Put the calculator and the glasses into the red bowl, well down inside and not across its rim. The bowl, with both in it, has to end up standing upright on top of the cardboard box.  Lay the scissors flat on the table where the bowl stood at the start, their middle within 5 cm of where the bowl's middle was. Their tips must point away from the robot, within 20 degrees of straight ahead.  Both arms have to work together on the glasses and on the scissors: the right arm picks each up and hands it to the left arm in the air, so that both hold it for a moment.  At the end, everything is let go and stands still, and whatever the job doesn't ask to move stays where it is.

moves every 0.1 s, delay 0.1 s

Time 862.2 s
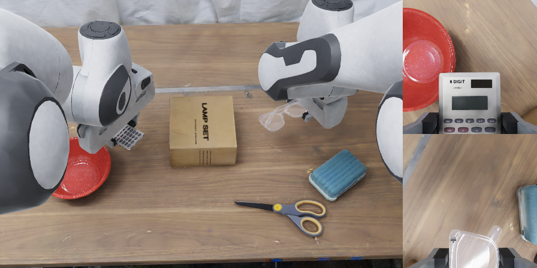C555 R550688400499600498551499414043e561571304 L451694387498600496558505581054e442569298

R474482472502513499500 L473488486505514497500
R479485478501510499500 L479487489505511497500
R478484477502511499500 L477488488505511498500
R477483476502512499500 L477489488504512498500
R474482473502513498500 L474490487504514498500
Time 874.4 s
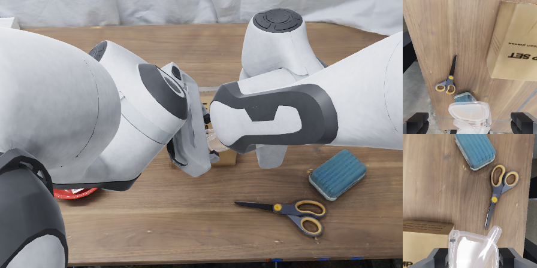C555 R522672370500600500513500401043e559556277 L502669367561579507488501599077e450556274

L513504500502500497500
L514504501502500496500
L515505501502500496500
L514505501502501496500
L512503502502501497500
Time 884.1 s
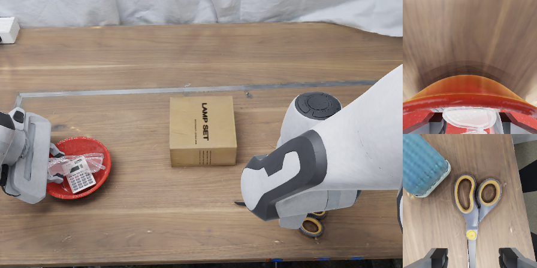C555 R540699354500600500484500401048e554559283 L417708375561579508487500599044e419577301

R499499502 L501498499
L501498499
L501498499
L501498499
L501498499
L501498499
L501498499
L501498499
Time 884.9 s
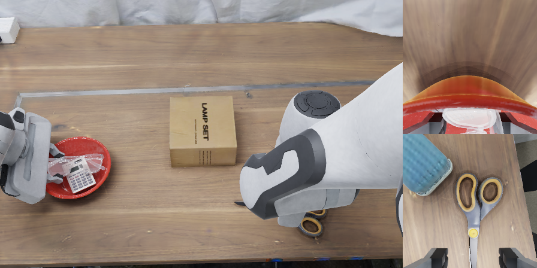C555 R540698354500600500484500401048e554559283 L417708374561579508488500599044e419577302

L501498499
L501498499
L501498499
L501498499
L501498499
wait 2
L500498500500500500516
L500499500500500500516
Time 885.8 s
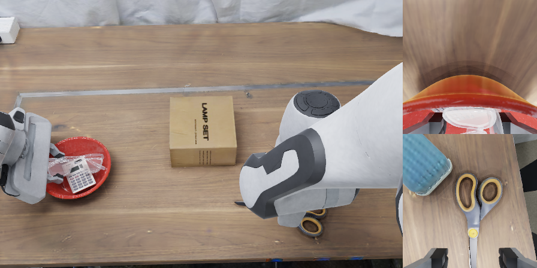C555 R539698354500600500484500401048e554559283 L418708374561579507487501599046e419577301

L500499500500500500512
hold
hold
hold
hold
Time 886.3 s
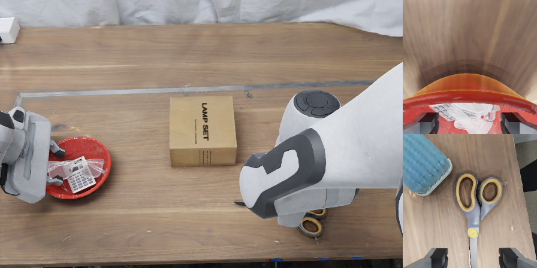C555 R540698354500600500484500401048e554559284 L418708374561579508487500599058e420576301

hold
R500505499 L500489498
R500510499 L500477496
R500519499500501500500 L502467501497501505494
R500526499 L503460505493501510494
R499531500 L506470513489501516489
R498534501 L509483520486501519489
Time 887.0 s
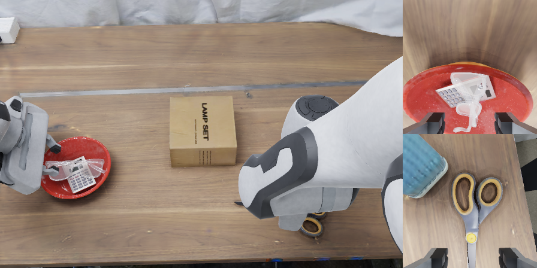C555 R540702353500600499483499401048e552561286 L417700375557582503488505599047e422573299

R498533502e481520527 L510496526485502520494
R497530503e484520525 L509506531485503520505
R496525504 L506511533485504519500
R495519504 L503516535484505519500
R495512504 L500518529488504513500
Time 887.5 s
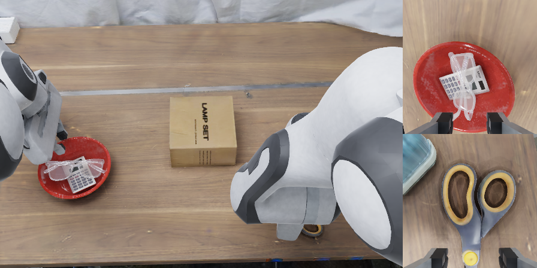C555 R541713353500600498483498401048e547567295 L421694382533593483488522597031e431572301

R496507504 L500518529490504512500
R497504503 L499518526491504510500
R497502503 L499515524491504510500
R497502502 L500513521493503507500
R496502502 L501512520494503506500
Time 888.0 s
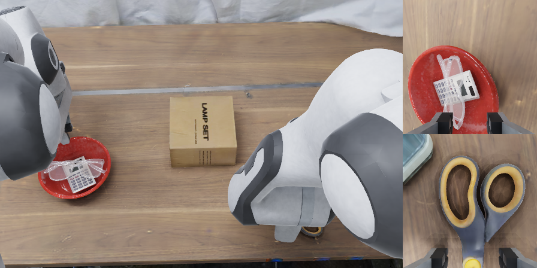C555 R541716353501600498483498401048e546569297 L421696389518593469488534593031e436579309

R496502502 L501512518494503506500
R496502502 L501512517494503506500
R496502502 L502512517495503506500
R497503502 L503513517495504505500
R497504502 L503513516495504505500
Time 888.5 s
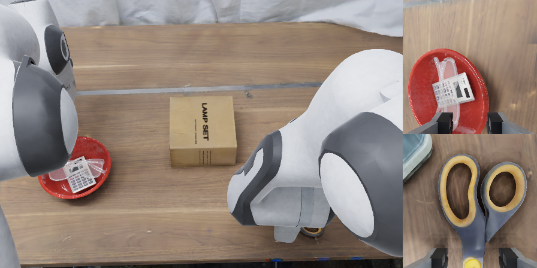C555 R540717353500600499483499401048e546570298 L421696392510592461488540591031e438584313

R499503501 L502512514496503504500
R499502501 L502512512498502502500
L501511510
L501511508
L500510506
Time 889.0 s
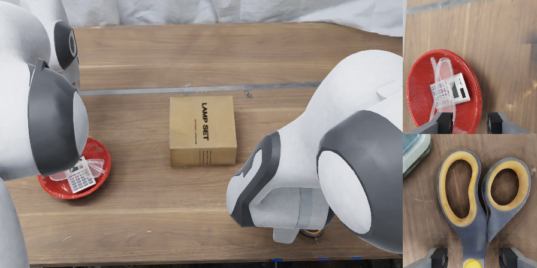C555 R540718354500600499483499401048e546570299 L422697394506591458488542590031e439588315

L501510506
L502509506
L502507505
L501504503
hold
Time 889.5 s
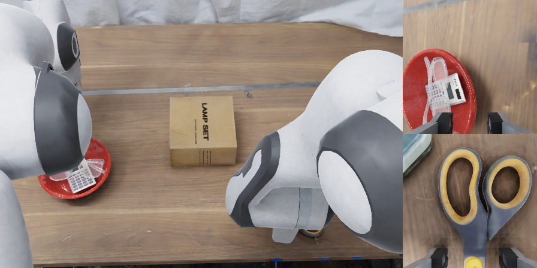C555 R540717354500600500483500401048e546570299 L422700396505590458488543590031e439590317

hold
L500497499
L500497499
L501498498
L501498498
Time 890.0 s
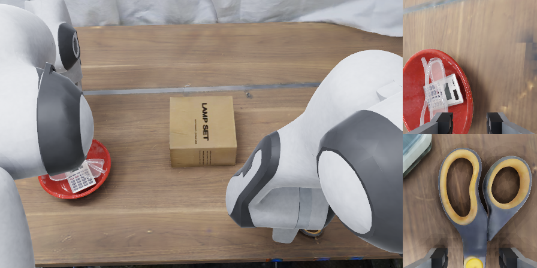C555 R540717354500600500483500401048e546570299 L422700396505590458489543590031e439591317

L501498498
L501498498
L501498498
L501498498
L501498498
L501498498
L501499498
L501499498
L501500498
L501500498
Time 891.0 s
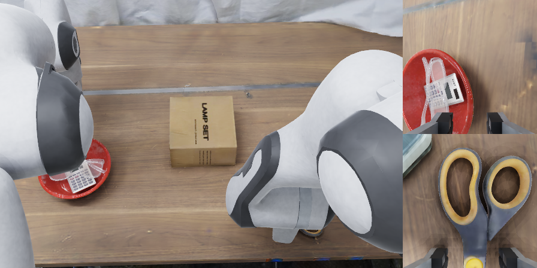C555 R540717354500600500483500401048e546570299 L422699396505590458489543590031e439591317

L500501498
hold
hold
hold
hold
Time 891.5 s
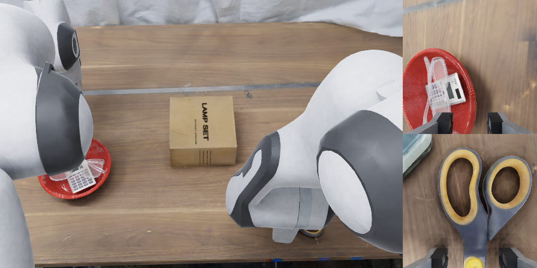C555 R540717354500600500483500401048e546570299 L422700396505590457489543590031e439590317

hold
R500501500 L500509497
R500502500 L501518494
R500502500 L501527490
R500502500 L502533488
L502532489
L503530492
L503522497
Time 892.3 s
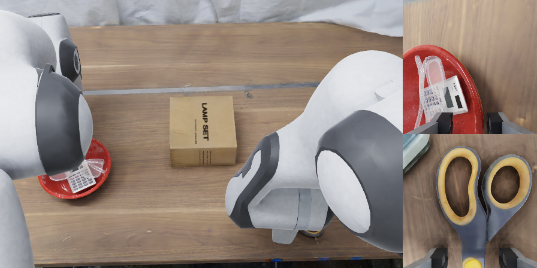C555 R540718354500600500483500401048e546571299 L422707391506590457489543589031e439590317

L503515502
R500500501500500500493 L503510505501501501493
R500500501500500500493 L503508506501501501493
R500500501500500500486 L503508506501501501486
R500500501500500500486 L503508506501501500489
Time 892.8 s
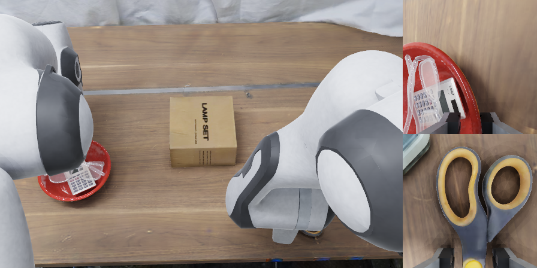C555 R540718354500600500483500401036e546571299 L422709389506590457489543590019e439591317

R500500501500500500493 L503508505500501501488
R500500501500500500486 L502507504500500501494
R500500500500500500486 L501506504500500501495
R500500500500500500487 L501506504500500501495
R500500500500500500493 L501506504
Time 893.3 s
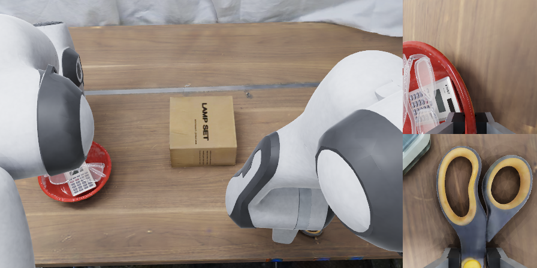C555 R540718354500600500483500401022e546571299 L422710390506591458489542590009e439591317

R500500500500500500493 L501506504
R500496500500500500493 L500495503
R501491499 L500484503
R501485499 L502469503
R501478498 L502455503
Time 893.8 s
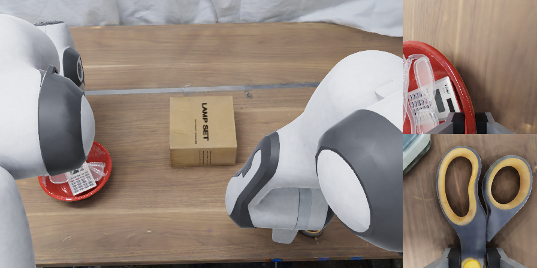C555 R540718354500600500483500401022e546570299 L423710390505591458489542590009e440590317

R501474498 L502444501
R500462495 L512432501
R500453493 L521425503
R500449491 L532435505
R501450488 L538448506
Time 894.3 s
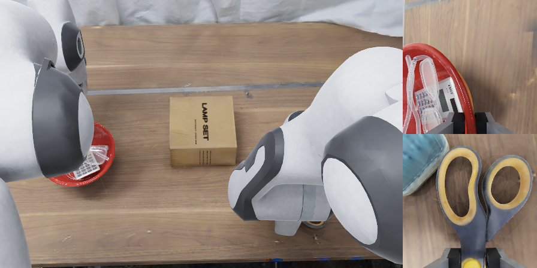C555 R541712357501600501484501401022e546567295 L427694394506591459491541591009e441585314

R501453484 L541462507498498501492
R502457484499499501490 L542474508497498501492
R502459486 L542481509497498501492
R502461487499498501490 L542484511498497501492
R501470487 L528488509498497500492
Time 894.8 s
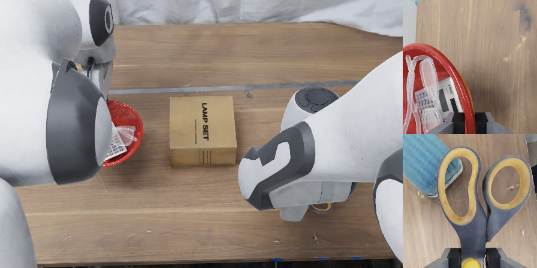C555 R541699358501600501486501401022e552561285 L444684398504591460491541591009e447583312

R501471489498498501490 L528489510498497500492
R502471490498498500490 L530489511497497500492
R502468493498497500490 L536487513497497500492
R502472494 L528488511497498501492
R501471498499497500490 L530488512498498501492
